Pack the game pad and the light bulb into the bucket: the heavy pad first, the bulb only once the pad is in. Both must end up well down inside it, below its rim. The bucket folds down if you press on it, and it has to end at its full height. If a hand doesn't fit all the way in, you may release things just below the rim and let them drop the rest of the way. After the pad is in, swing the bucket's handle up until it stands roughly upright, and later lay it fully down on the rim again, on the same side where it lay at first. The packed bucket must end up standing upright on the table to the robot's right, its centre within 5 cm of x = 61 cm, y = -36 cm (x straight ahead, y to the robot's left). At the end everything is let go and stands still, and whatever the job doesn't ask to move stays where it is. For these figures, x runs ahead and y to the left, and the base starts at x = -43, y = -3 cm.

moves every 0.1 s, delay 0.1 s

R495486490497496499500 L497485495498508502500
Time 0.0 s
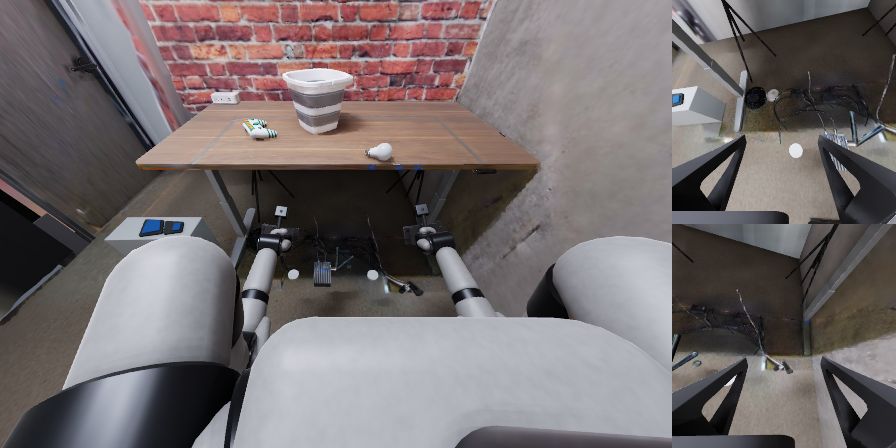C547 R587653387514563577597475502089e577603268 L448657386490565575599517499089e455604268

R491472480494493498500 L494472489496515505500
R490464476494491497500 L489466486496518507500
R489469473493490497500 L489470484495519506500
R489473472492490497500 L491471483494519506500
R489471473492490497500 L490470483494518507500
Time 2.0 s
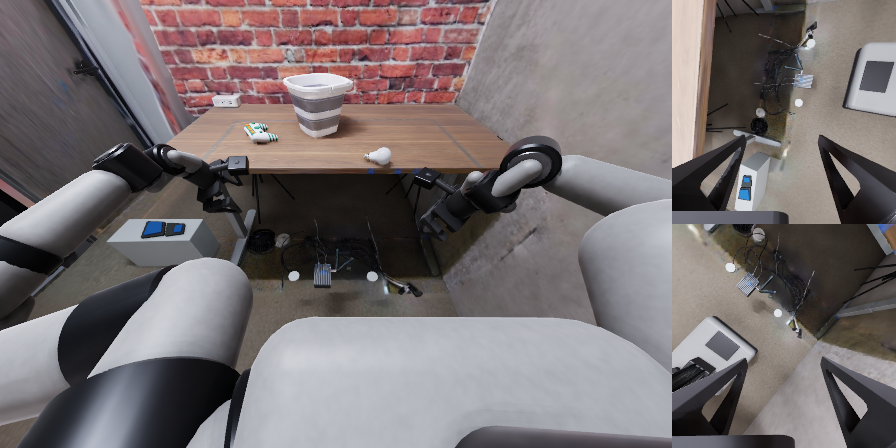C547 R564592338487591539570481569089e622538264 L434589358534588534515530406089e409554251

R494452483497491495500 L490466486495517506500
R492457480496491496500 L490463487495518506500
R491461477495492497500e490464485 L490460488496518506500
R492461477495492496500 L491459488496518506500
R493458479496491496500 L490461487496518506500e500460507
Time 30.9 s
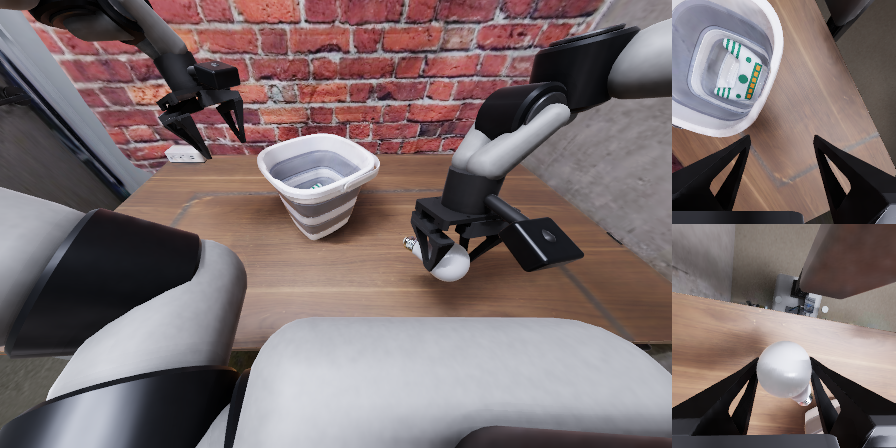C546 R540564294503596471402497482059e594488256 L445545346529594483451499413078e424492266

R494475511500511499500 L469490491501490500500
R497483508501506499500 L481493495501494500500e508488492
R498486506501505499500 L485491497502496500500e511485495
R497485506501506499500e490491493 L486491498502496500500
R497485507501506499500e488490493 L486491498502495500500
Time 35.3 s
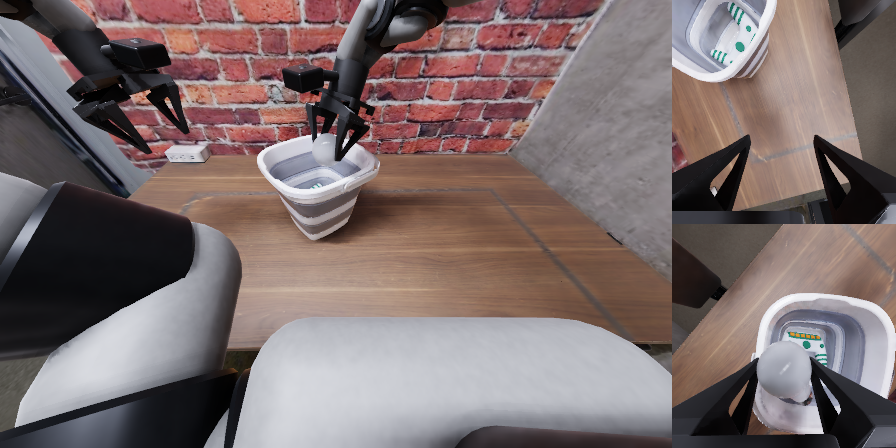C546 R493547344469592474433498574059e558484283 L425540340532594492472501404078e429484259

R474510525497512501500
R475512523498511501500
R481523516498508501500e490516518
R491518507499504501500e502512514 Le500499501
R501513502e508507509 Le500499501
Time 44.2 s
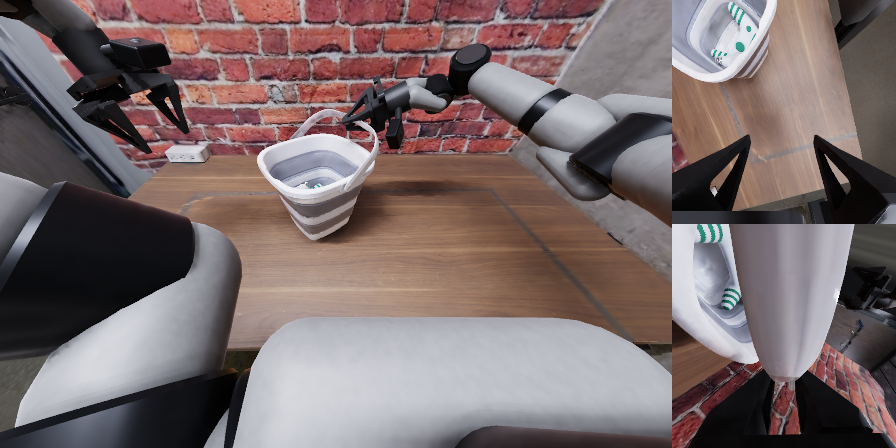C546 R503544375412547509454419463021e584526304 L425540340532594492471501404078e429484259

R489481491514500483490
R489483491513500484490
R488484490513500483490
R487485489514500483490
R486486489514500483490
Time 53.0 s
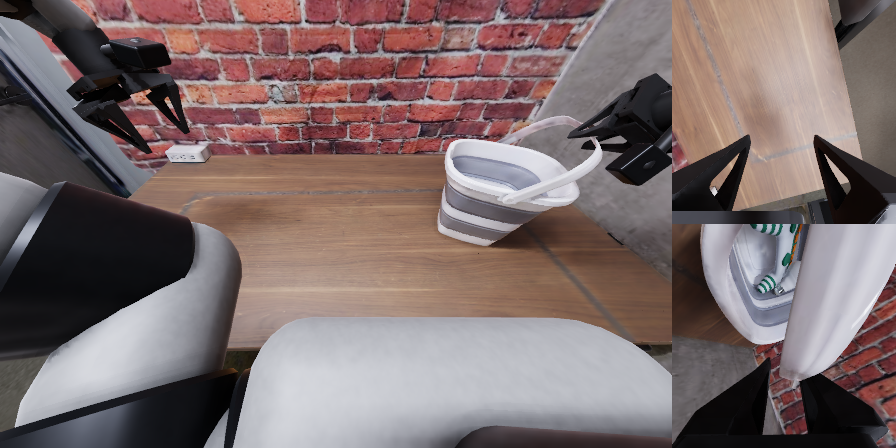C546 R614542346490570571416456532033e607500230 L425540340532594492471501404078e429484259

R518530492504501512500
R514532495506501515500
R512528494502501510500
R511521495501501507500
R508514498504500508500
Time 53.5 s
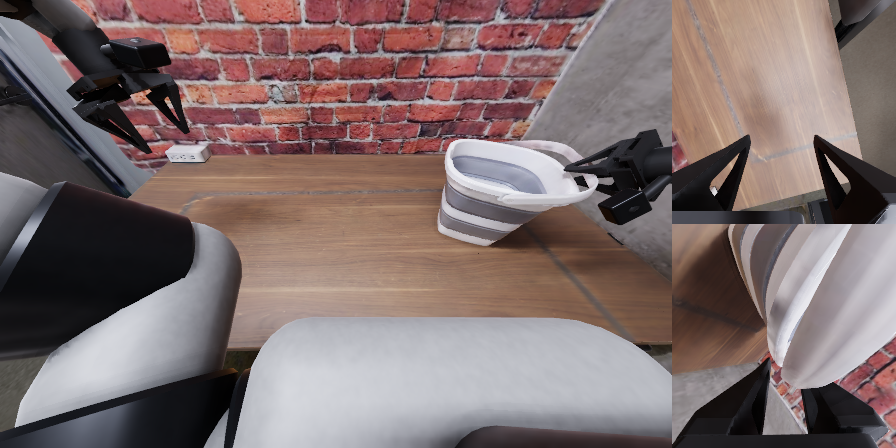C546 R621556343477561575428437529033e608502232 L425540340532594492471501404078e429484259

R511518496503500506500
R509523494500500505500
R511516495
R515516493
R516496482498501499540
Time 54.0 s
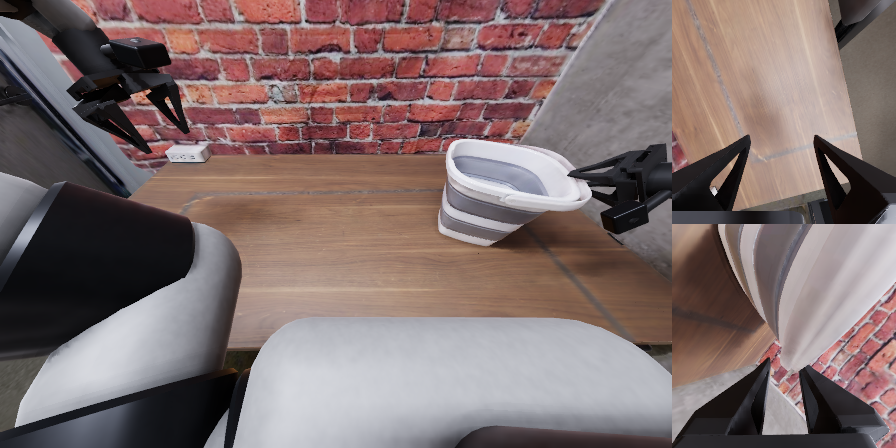C546 R625559342471553579435428524033e609502234 L425540340532594492471501404078e429484259

R514475472497501498540
R512453475499501499540
R510440485501501499522
R504464494500500499510
R502489498
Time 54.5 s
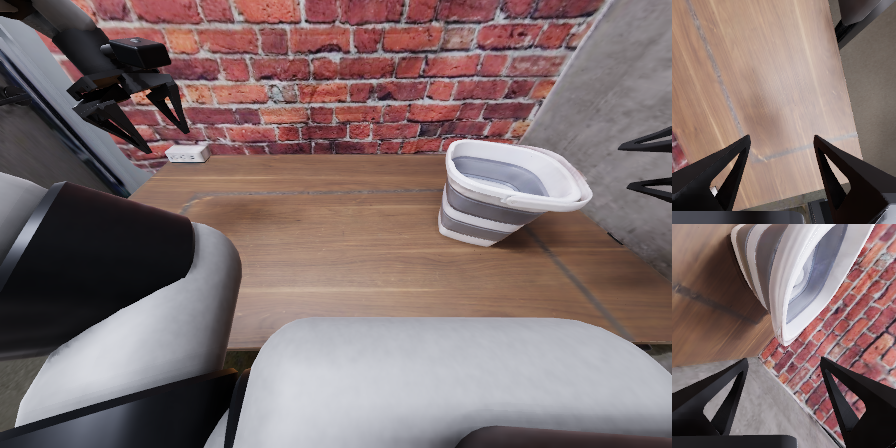C546 R630544334472555578434430526088e607501227 L425540340532594492471501404078e429484259

R501504498
R501504497
R501503498
R501503498
hold
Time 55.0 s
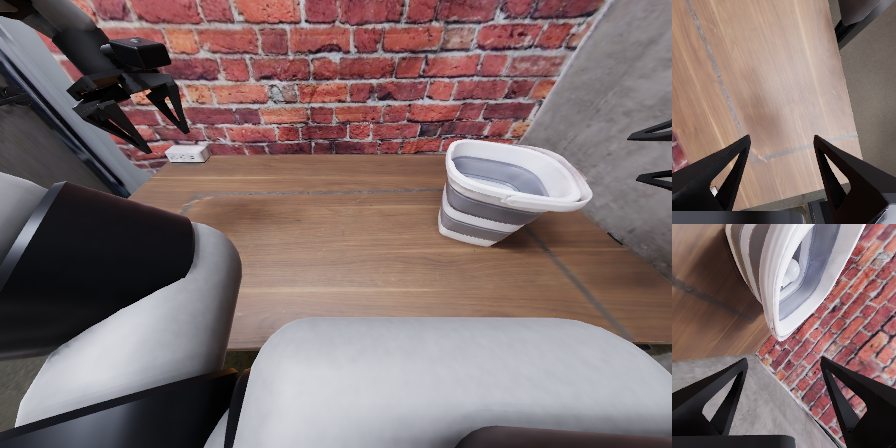C546 R630542334472555578433430525089e607501226 L425540340532594492471501404078e429484259

hold
hold
hold
hold
R495513505499500496460
R490526511497500492460
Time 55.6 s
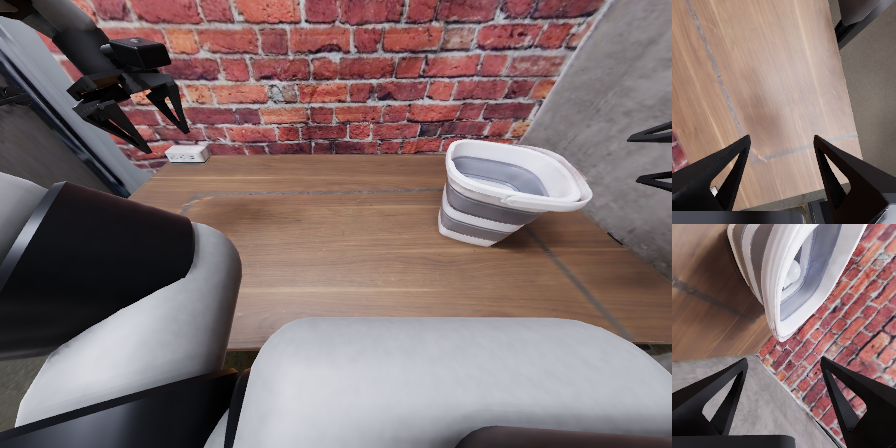C546 R630543333473556578433431527082e607501227 L425540340532594492471501404078e429484259

R490520509497499494460
R490515516499498496480
R491521522500499496500
R491519518
R496516507500499503500
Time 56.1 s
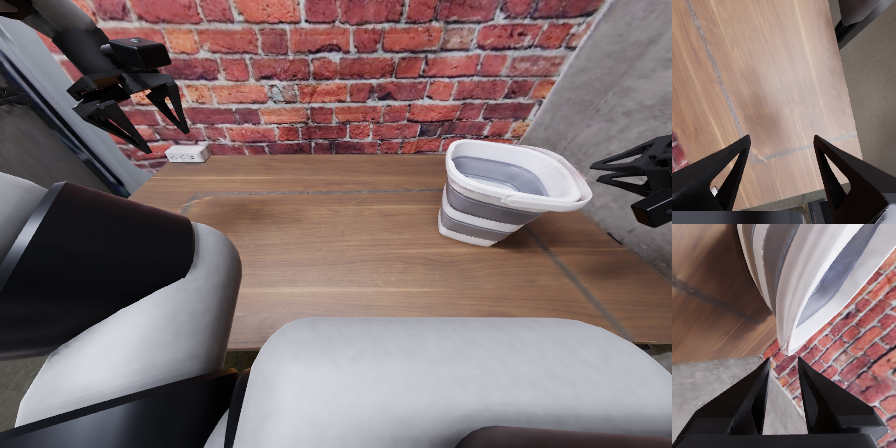C546 R627554340477561576428437529033e608502230 L425540340532594492471501404078e429484259

R505514501503500507500
R508517497504500507500
R508518497503500505500
R509512498502499503500
R512509497
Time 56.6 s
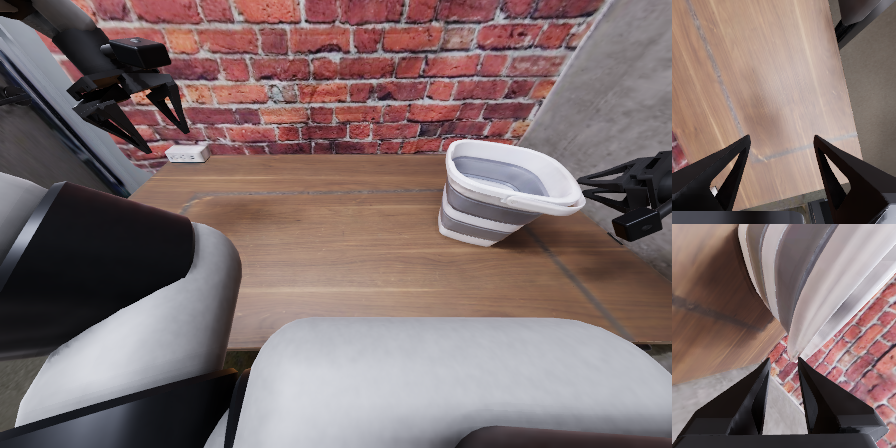C546 R629562340472556578434430527033e609503234 L425540340532594492471501404078e429484259

R512489486501499500540 L500502500
R513473473500500500540 L500503500
R512449478502500499540
R509436488503500499522 L500496500
R503462496502500499510 L500496500
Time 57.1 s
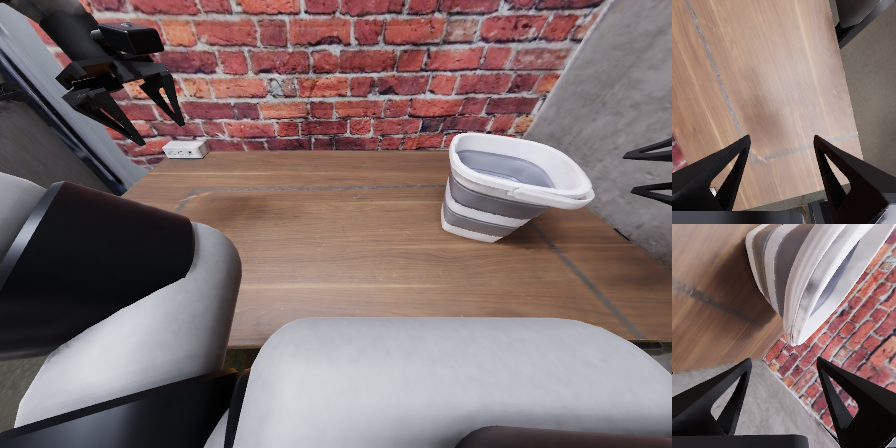C546 R634544332471557577434430528083e607500229 L425535341532594491471501404078e429483260

R500488500 L501497500
L500498500
hold
hold
hold
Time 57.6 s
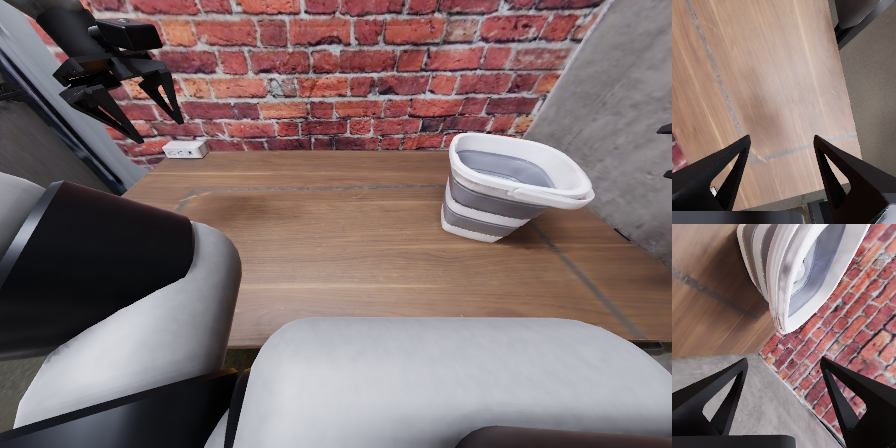C546 R635537331472556578434430526088e607499228 L425534341532594491471501404078e429482260

hold
hold
hold
hold
hold
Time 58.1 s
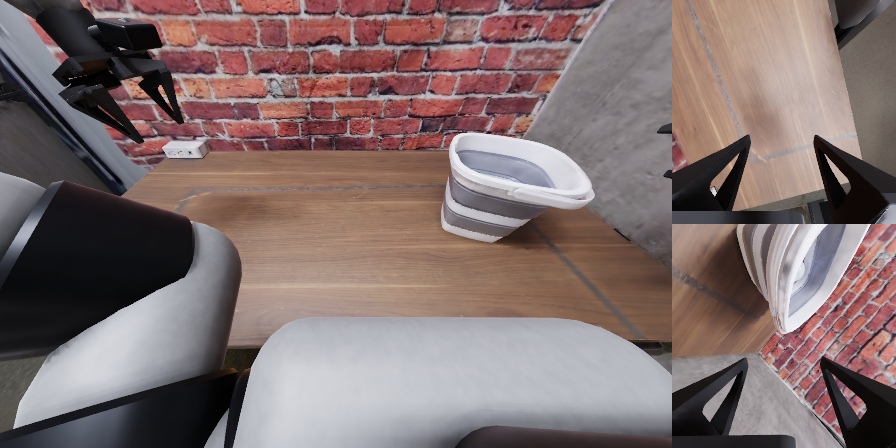C546 R635537331472556578434430526088e607499228 L425534341532594491471501404078e429482260

hold
hold
hold
hold
hold
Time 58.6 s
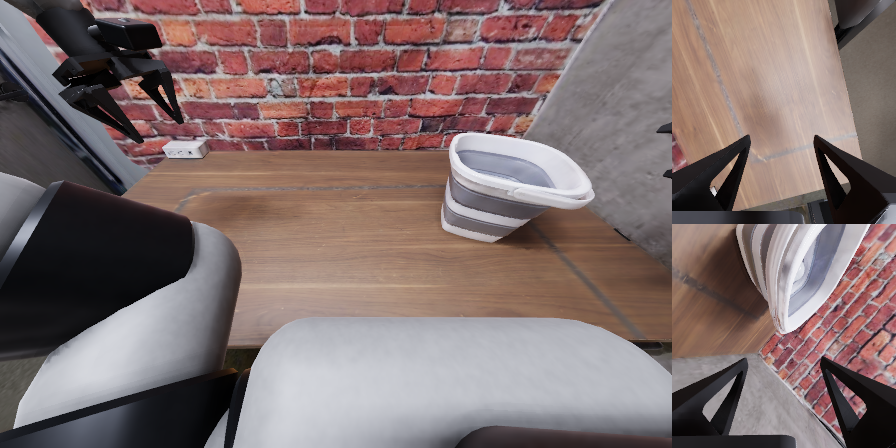C546 R635537331472556578434430526088e607499228 L425534341532594491471501404078e429482260

done
